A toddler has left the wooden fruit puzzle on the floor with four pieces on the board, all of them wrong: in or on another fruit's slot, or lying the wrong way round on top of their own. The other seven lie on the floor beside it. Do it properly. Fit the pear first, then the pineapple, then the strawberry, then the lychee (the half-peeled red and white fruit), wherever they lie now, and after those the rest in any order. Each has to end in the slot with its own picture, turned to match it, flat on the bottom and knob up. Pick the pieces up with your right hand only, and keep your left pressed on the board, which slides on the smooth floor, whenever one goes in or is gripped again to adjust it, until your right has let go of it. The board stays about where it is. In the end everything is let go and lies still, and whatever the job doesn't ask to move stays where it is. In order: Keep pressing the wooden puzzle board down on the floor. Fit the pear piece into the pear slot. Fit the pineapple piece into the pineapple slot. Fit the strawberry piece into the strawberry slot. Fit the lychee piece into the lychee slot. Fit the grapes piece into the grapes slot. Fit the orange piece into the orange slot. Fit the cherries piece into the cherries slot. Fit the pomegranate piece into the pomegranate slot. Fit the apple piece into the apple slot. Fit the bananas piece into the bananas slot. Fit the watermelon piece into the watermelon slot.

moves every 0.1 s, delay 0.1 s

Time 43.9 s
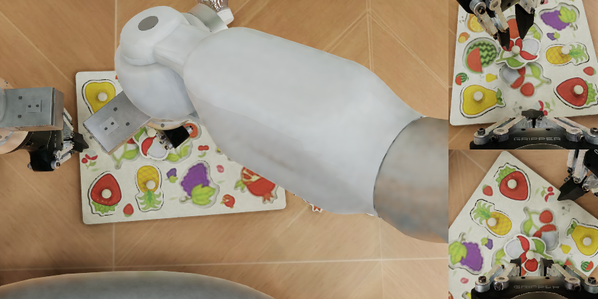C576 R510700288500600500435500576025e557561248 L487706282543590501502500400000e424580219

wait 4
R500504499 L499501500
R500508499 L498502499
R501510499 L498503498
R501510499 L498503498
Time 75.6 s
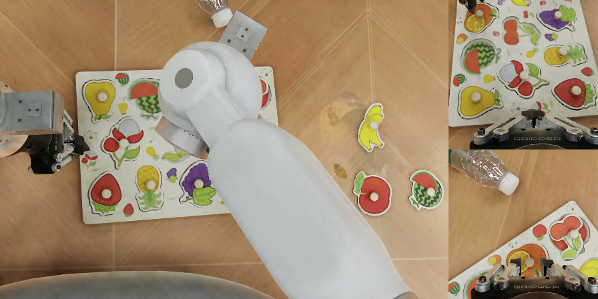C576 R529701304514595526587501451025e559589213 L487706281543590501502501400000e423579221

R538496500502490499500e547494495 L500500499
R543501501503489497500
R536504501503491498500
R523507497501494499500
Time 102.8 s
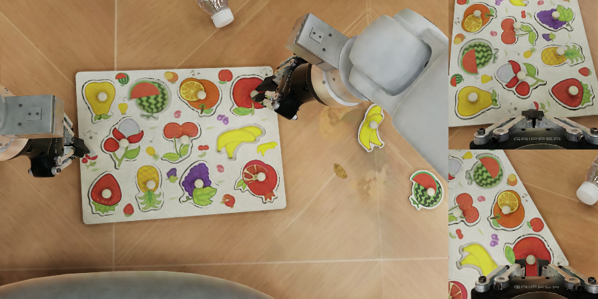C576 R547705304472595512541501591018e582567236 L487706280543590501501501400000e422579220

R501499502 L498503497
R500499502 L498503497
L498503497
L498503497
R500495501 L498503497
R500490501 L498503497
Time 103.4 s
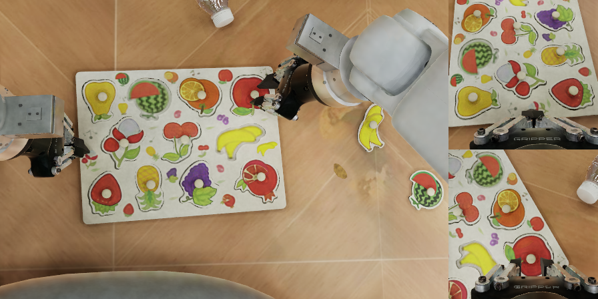C576 R547705304472595512541501591025e583566236 L487706280543590501501501400000e422579220

R510486500 L498502497
R519484498500502499500 L499501498
R538489494499505497500 L499501499
R548493491498505497500 L500500500
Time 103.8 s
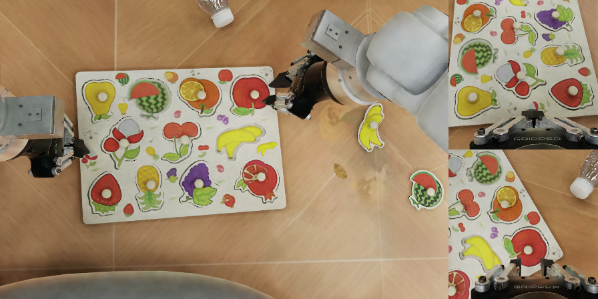C576 R552700303473596512543501590025e590563235 L487706280543590501502501400000e422579220

R559498488498506496500
R562499488498507495500
R561501486497507495500
R559502486497506496500
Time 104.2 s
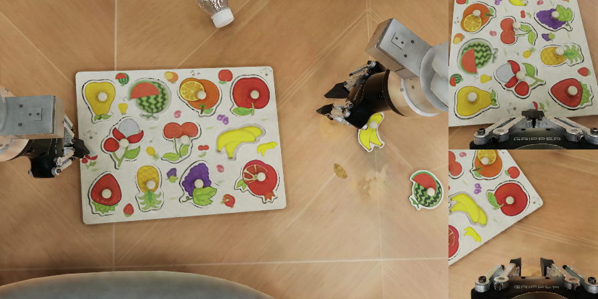C576 R574698299479597511550501587025e600559231 L487706280543590501502500400000e422579220

R552504488498505496500e510503488
R545506489498505496500e505505490
R526507493499504498500
R516507497
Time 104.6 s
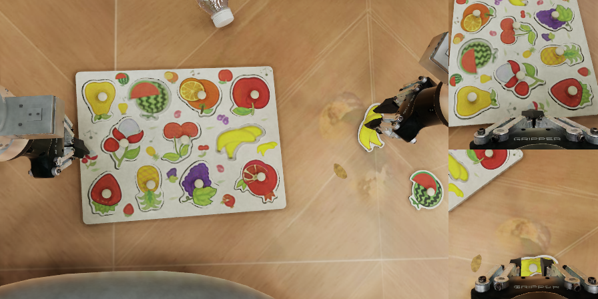C576 R594700295485598510556500583025e603560228 L487706280543590501502500400000e422579220

R506504498
R502502498
hold
hold
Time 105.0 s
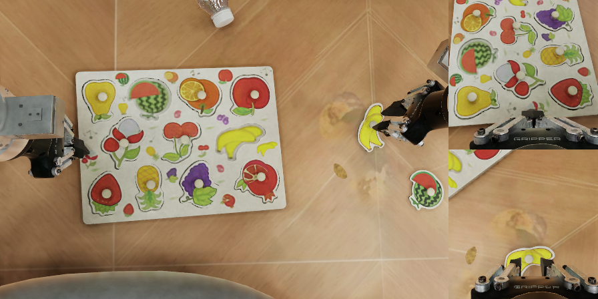C576 R595701295485598510556500583025e602561228 L487706280543590501502500400000e422579220

R500505499
R499509499
R498511499
R499511499
R501508499
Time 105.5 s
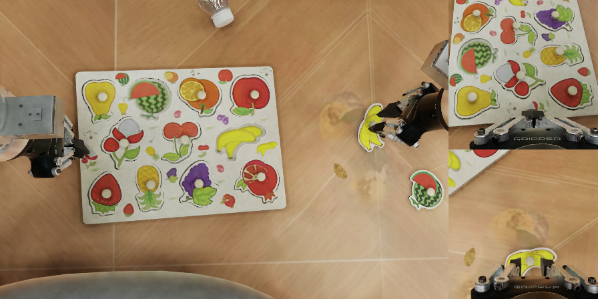C576 R594704295485598510556500583025e599563228 L487706280543590501502500400000e422579220

R501505499
R501503500
hold
hold
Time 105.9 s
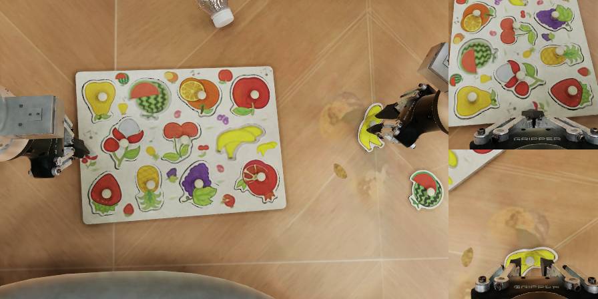C576 R594706295485598510556500583025e597564229 L487706280543590501502500400000e422579220

hold
hold
R500500499499500500483
R500500500499500500483
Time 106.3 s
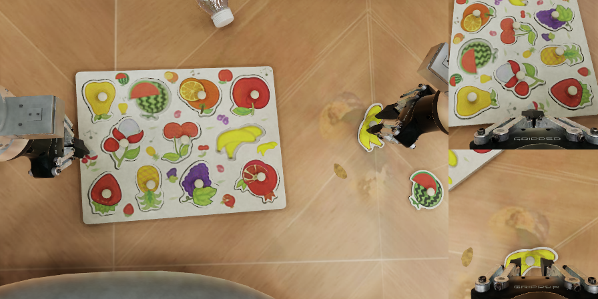C576 R594706294485598509556500583023e596565229 L487706280543590501502500400000e422579220

R500500501500500500488
hold
hold
hold
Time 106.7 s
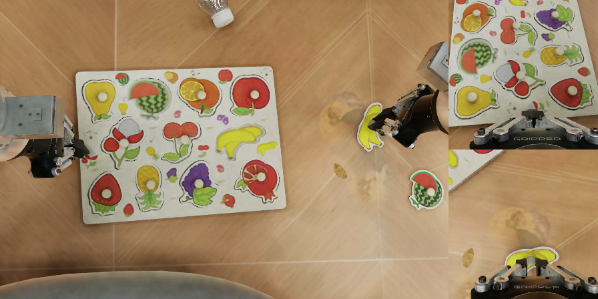C576 R594706294485598509556501583011e597564229 L487706280543590501502500400000e422579220

R501493500500500500506 L499501499
R501486500 L498502499
R491480500500505499500 L498502498
R479478498499509499500 L498503498
R453483496498517500500 L498503498
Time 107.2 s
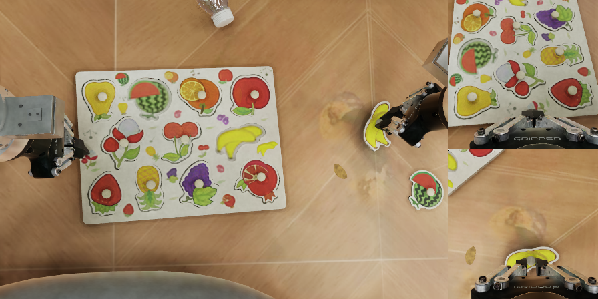C576 R594701294488599509561500579011e603561227 L487706280543590501502501400000e422579220

R440489495498523499500 L498503498
R426496491497526500500 L498503498
R424499489496528500500 L498503498
R425500490496527500500 L498503498
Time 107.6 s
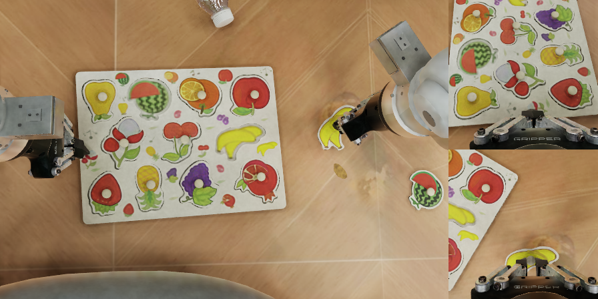C576 R573697292494599509585500553011e604561225 L487706280543590501501501400000e422579220

R433499490495527496500e469501527 L498503498
R437500489494524497500e468509519 L498503498
R442501491496519499500 L498503498
R466506496498511500500 L498503498
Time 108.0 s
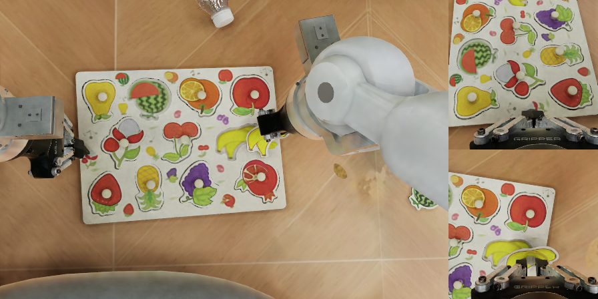C576 R549697289499600505598500520011e594563232 L487706280543590501501501400000e422579220

R483512497499506501500 L498503498
R496514499500504500500e486499510 L498503498
R498513499e487496512 L498503498
R503507501 L498503498
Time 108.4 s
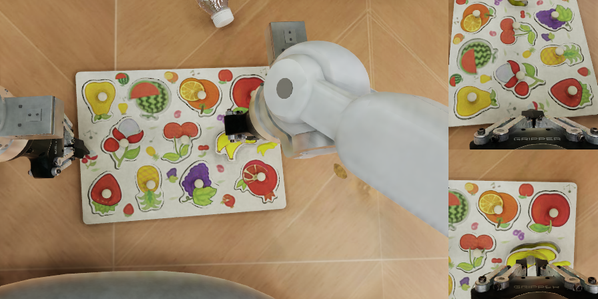C576 R541702287498600504599502510011e588566234 L487706280543590501501501400000e422579220

R502503501 L498503498
L498503498
L498503498
L498503498
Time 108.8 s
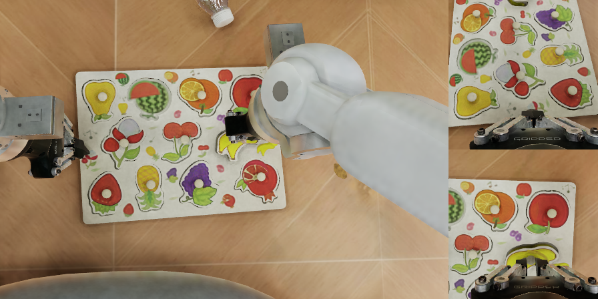C576 R542703288499600504599501511011e586565235 L487706280543590501501501400000e422579220

L498503498
L498503498
L498503498
L498503498
L498503498
L498503498
L498503498
L498503498
R501501500 L498503498
R501503500500499500500 L498503497
R501504500 L498503497
R501505499e493495509 L498503497
R501504500e492493511 L498503497
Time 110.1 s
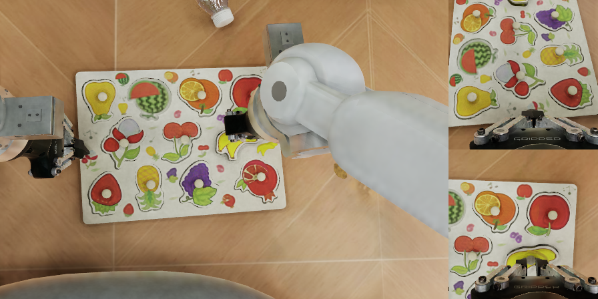C576 R541704288498600504599501511011e585565236 L487706280543590501501501400000e422579220

R503502504 L498503497
R502501504 L498503497
R500502502 L498503497
L498503497
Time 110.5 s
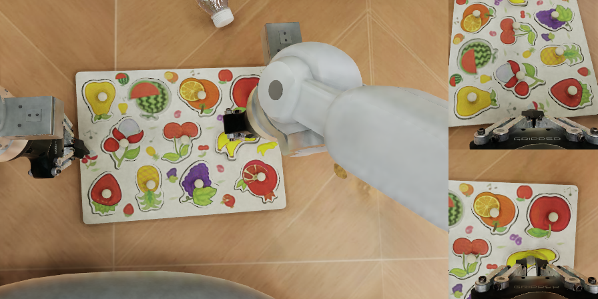C576 R542705289499600504599501511011e583563239 L487706280543590501501501400000e422579220

Re497496505 L498503497
Re497496505 L498503497
L498503497
L498503497
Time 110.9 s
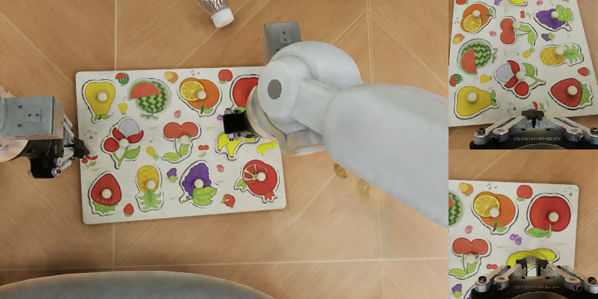C576 R542705289499600504599501512011e582563240 L487706280543590501501501400000e422579220

L498503497
L498503497
L498503497
L498503497
L498503497
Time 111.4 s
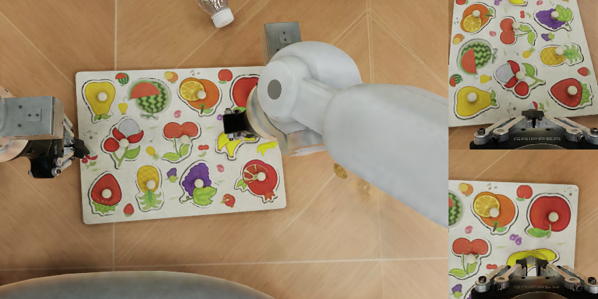C576 R542705289499600504599501511011e582563240 L487706280543590501501501400000e422579220

L498503497
L498503497
L498503497
R500500500500500500514 L498503497
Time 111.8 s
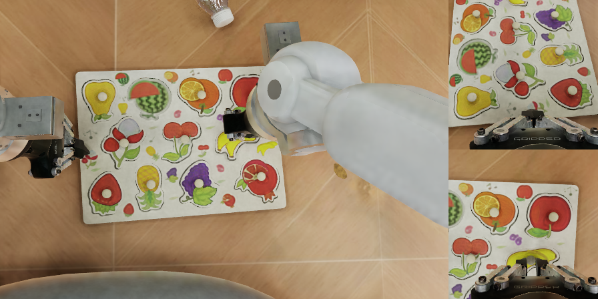C576 R542705289499600504599501512011e582563240 L487706280543590501501501400000e422579220

R500500500500500500514 L498503497
R500500499499500500511 L498503497
L498503497
L498503497
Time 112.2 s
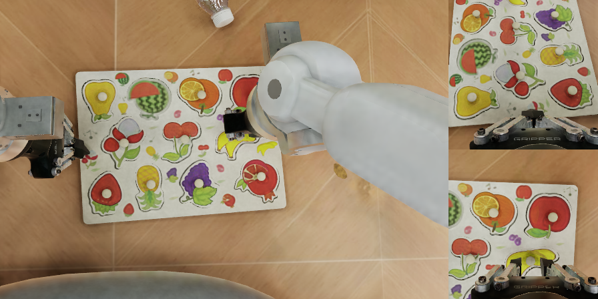C576 R542705289499600504599501511024e582563240 L487706280543590501501501400000e422579220

L498503497
L498503497
R500495500 L498503497
R500490500 L498503497
R510486498 L498502497
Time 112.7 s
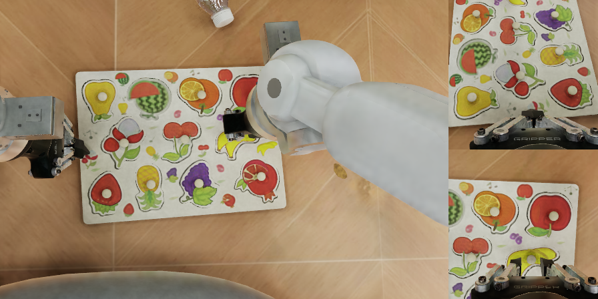C576 R542704288499600503599501512024e585561240 L487706280543590501501501400000e422579220

R519484496501500500500 L499501498
R539489491503501500500e535479495 L499501499
R552493487503501500500e540478490 L500500500
R566498481502500499500
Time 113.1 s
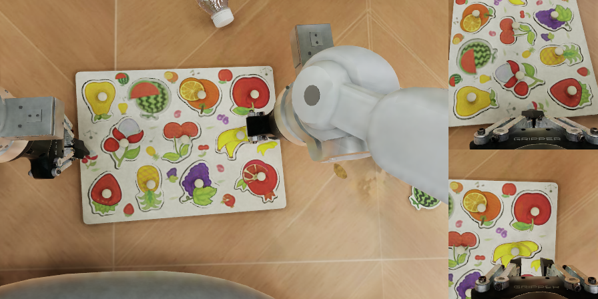C576 R551699286498600506599501511024e593556238 L487706280543590501502501400000e421579220

R567499482503500500500
R567500480503501500500
R567501479503501500500
R566501478503501500500
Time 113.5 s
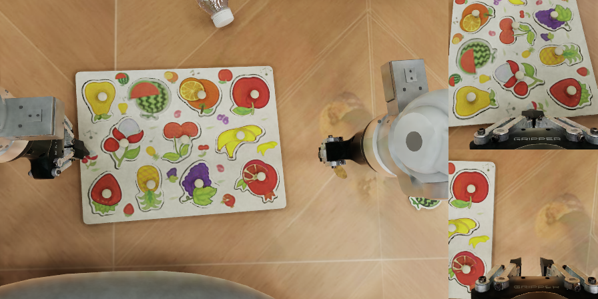C576 R576699281497599511599501511024e608550231 L487706280543590501502500400000e421579220

R568501478502501499500
R567501479502501499500
R565502481503501499500e521495474
R557504483e515500477
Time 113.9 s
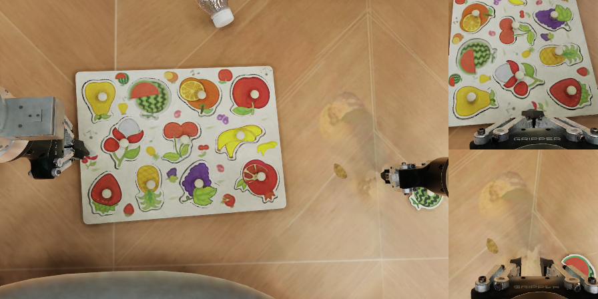C576 R601699273497599515599501511024e618545222 L487706280543590501502500400000e421579220

R547506486502502500500
R529506494
R521507494
R508504498
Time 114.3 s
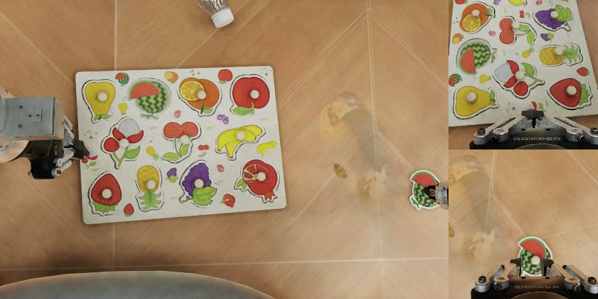C576 R616701269497598517600501510024e622546216 L487706280543590501502500400000e421579220

R503502498
hold
hold
R501505500
R501509500
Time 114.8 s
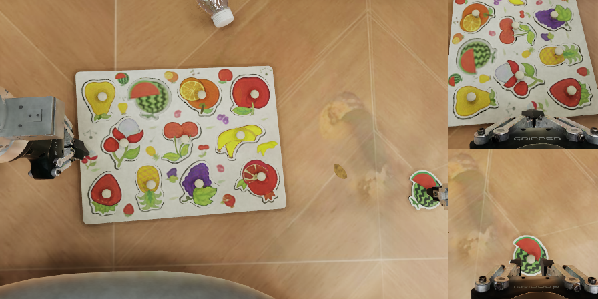C576 R617702269497598517600501510025e621546216 L487706280543590501502500400000e421579220

R501510500
R501510499
R501507500
R501505500
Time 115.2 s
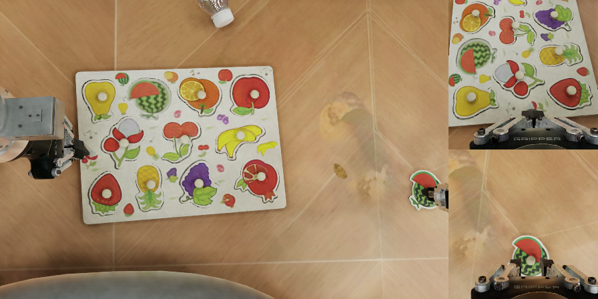C576 R617705269497599517599501510025e619549217 L487706280543590501502500400000e421579220

R501502500
hold
hold
hold
R500501500500500500484
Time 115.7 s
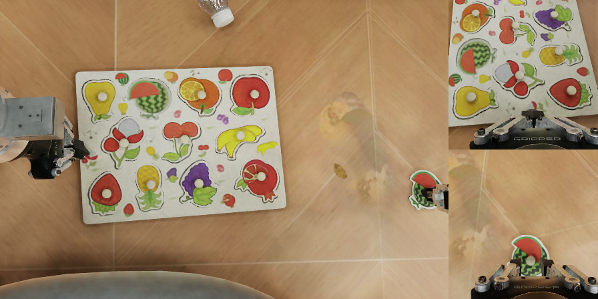C576 R618706269497599517599501510025e619550217 L487706280543590501502500400000e421579220

R500500500500500500484
R500500500500500500488
hold
hold
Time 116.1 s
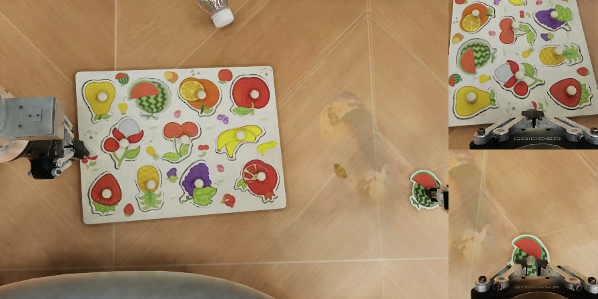C576 R618706269497599517599501510012e619550217 L487706280543590501502500400000e421579220

hold
R500493500500500500505 L499501499
R500487500 L499502499
R491481505501498500500 L498503498
R480478508501496500500 L498503498
R457484513501492501500 L498503498
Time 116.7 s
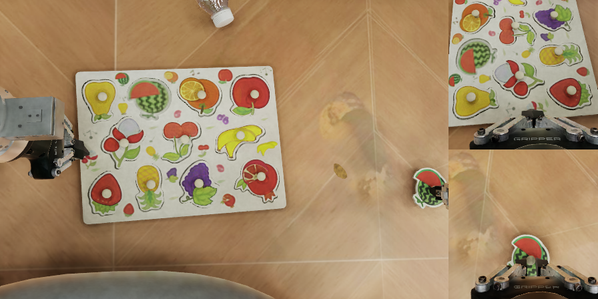C576 R616701270498598518599500511012e621546217 L487706280543590501501501400000e421579220

R443490518502489501500 L498503498
R431496520502487501500 L498503498
R428499521502486501500e484514513 L498503498
R427500522502486502500e481517514 L498503498
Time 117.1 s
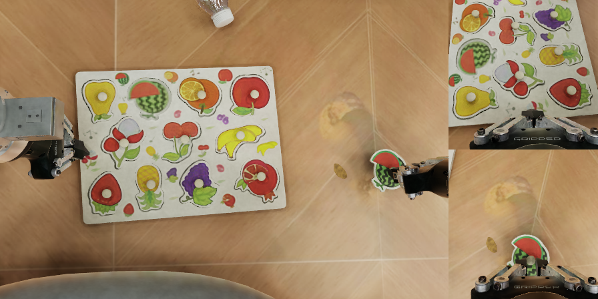C576 R591697278495598520596499529012e617546222 L487706280543590501501501400000e421579220

R427500522502487502500 L498503498
R428500522502486501500 L498503498
R428499524503486502500 L498503498
R431499523502486502500 L498503498
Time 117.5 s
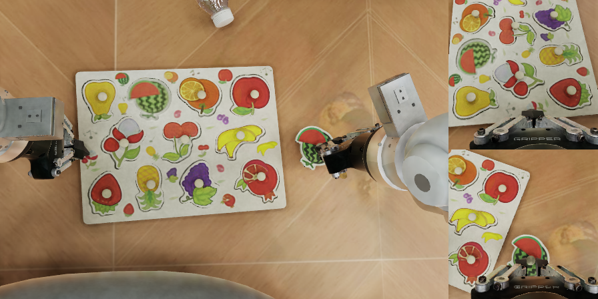C576 R562697286488597522588501547012e607552230 L487706280543590501501501400000e421579220

R433500522502487501500 L498503498
R432499524502487501500e461514521 L498503498
R431500523502486501500 L498503498
R433500524502487502500 L498503498
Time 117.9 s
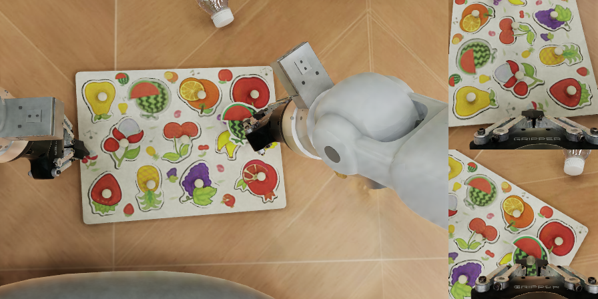C576 R539698293483596521579501561012e595556237 L487706280543590501501501400000e421579220

R435501523502487501500 L498503498
R449506520502490500500 L498503498
R457510517502492500500 L498503498
R476513511501495500500 L498503498
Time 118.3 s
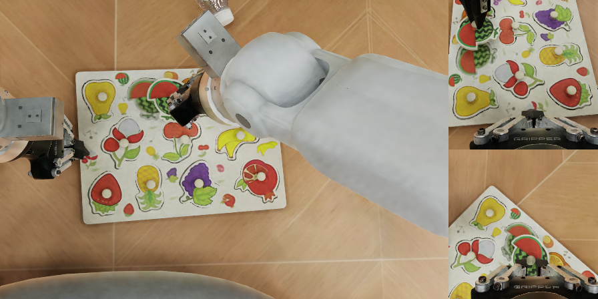C576 R513699302477595520568501574012e576561244 L487706280543590501501501400000e421579220

R487513506501497500500 L498503498
R499508503 L498503498
R501504500 L498503498
L498503498
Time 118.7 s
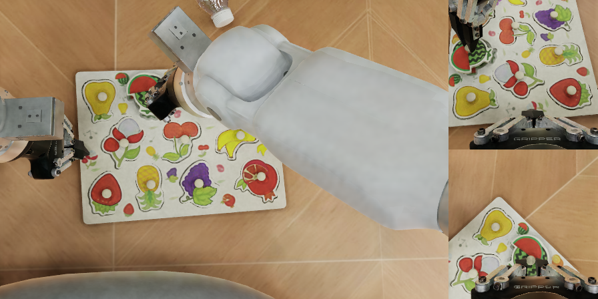C576 R509702303476595520566501575012e568563244 L487706280543590501501501400000e421579220

L498503498
L498503498
L498503498
L498503498
L498503498
L498503498
L498503498
L498503498
L498503498
L498503498
R499500499 L498503497
R499501498 L498503497
R499503498 L498503497
R499504499 L498503497
R501504499 L498503497
R503502498 L498503497
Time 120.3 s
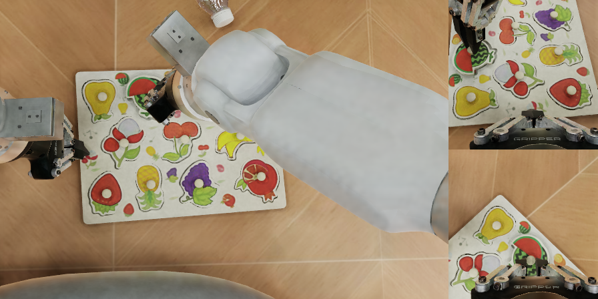C576 R509703302476595520566501576012e567564243 L487706280543590501501501400000e421579219

R503502498 L498503497
R502502499 L498503497
R502502499 L498503497
R502501499 L498503497
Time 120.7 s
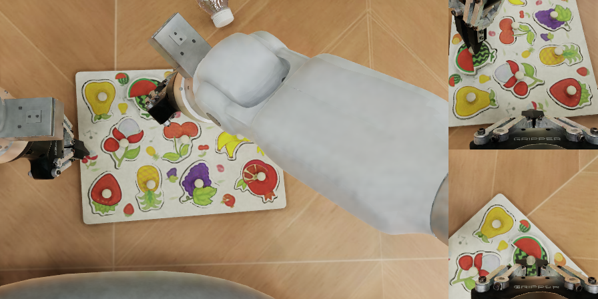C576 R509704302476595520566501576012e567564243 L487706280543590501501501400000e421579219

R502501499 L498503497
R502501499 L498503497
R502501499 L498503497
R502501499 L498503497
L498503497
L498503497
L498503497
L498503497
L498503497
L498503497
L498503497
R500500500500500500528 L498503497
R500500500500500500528 L498503497
R499499501500500500521 L498503497
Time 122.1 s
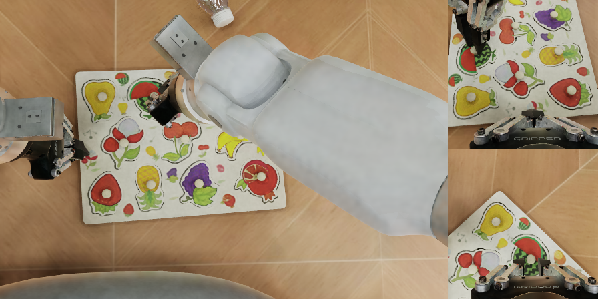C576 R510704302476595520566501576026e568565243 L487706280543590501501501400000e421579219

R499499501500500500506 L498503497
R498499501 L498503497
R498499501 L498503497
R498499501 L498503497
R499495501 L498503497
R499492501 L498503497
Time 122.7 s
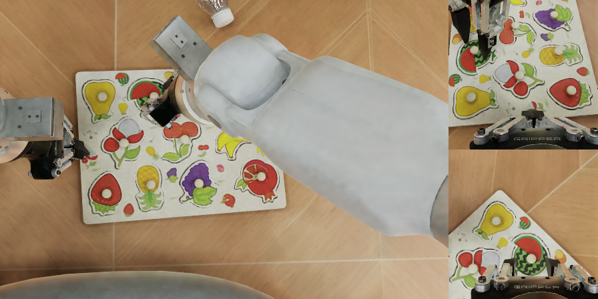C576 R510704301476595520565500576039e569564243 L487706280543590501501501400000e421579219

R507487497 L497496497
R514484492 L496489497
R528483482 L497475501
R536482475 L503461508
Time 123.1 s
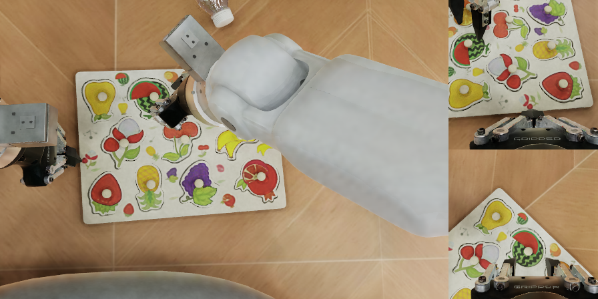C576 R514699300477595520565500576039e576560243 L484705277541591500502499400000e417578218

R544483469 L506458510502500497500
R545483468 L506460511503500497500
R546483467 L506471510502500498500
R546483468 L507479510
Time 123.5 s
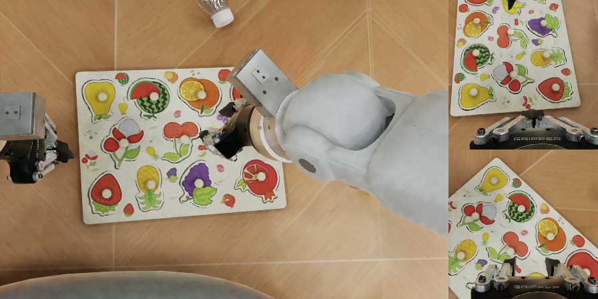C576 R533692287476595520565500576039e598551238 L483692277541591500502499400000e408575216

R545483469 L507487509
R544484469 L504492508
R537486473 L505494508
R531489477 L505494508
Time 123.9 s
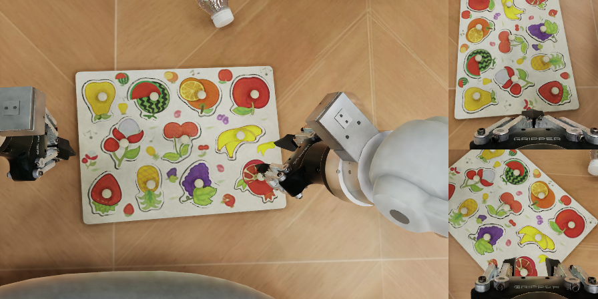C576 R549687277477595520565500576039e612544231 L484690277541591500501499400000e407574216

R518492486 L505494508
R511496492 L505494508
R503498497 L504495507
R501499498 L503496504
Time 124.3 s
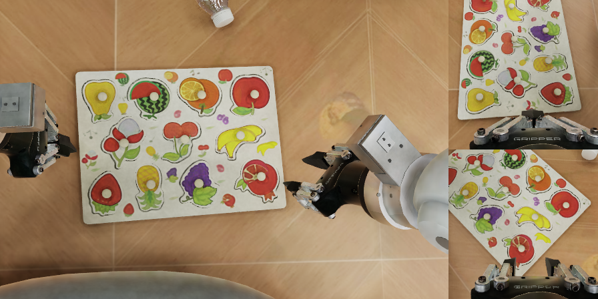C576 R556684272476595520566500576039e618540227 L484689278542591501502500400000e407574217

L502498502
hold
hold
hold
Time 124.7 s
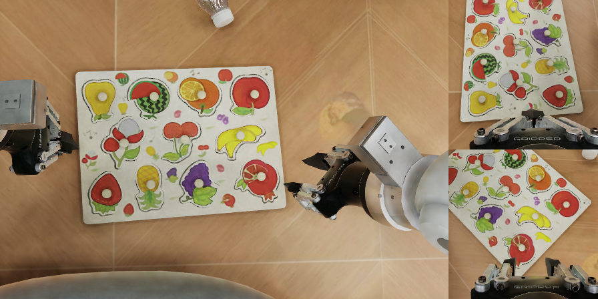C576 R556684272476595520566501576039e618540226 L485689279542591501502500400000e407574217

hold
hold
hold
hold
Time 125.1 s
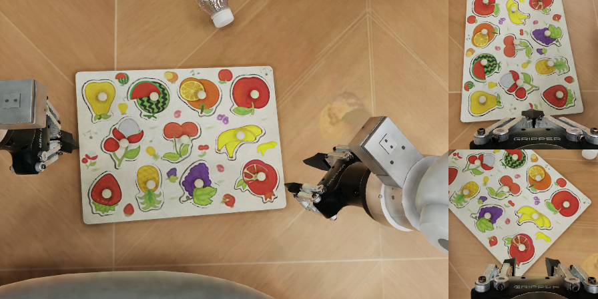C576 R556684272476595520566501576039e618540226 L485689279542591501502500400000e407574217

hold
hold
hold
hold
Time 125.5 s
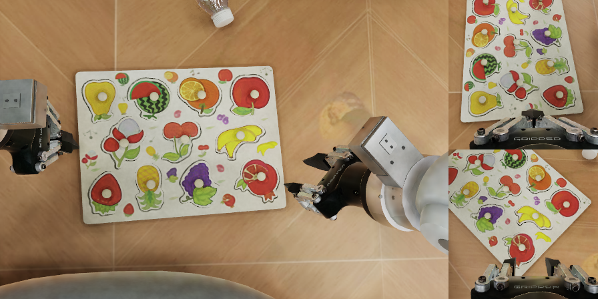C576 R556684272476595520566501576039e618540226 L485689279543591501502500400000e407574217

hold
hold
hold
hold
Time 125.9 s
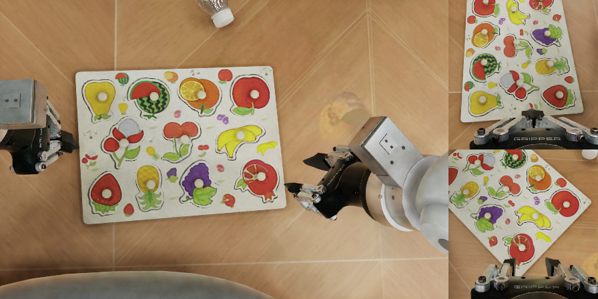C576 R556684272476595520566501576039e618540226 L485689279543591501502500400000e407574217

done
